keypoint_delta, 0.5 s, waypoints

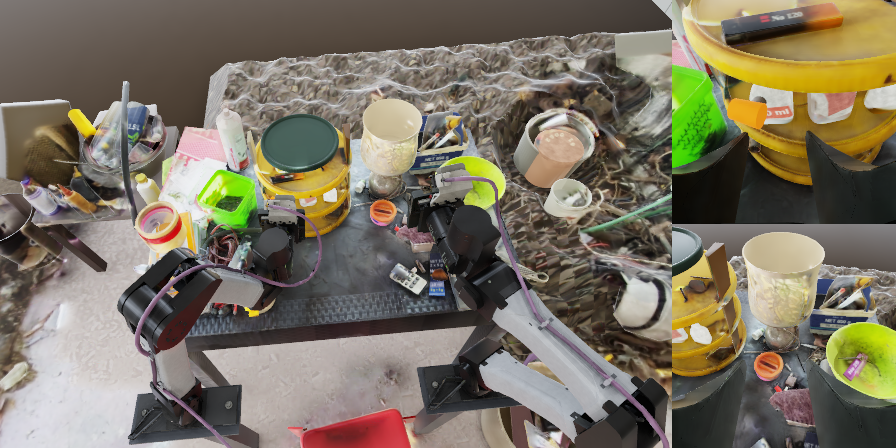R 163 638 491, -22 5 98, 98 -3 22, 54. L -138 798 562, -1 4 100, 100 7 1, 50. Camera 924, -1 84 55, 100 2 0

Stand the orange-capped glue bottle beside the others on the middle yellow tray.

R500500500504500501496500499 L495493472515500496507499503
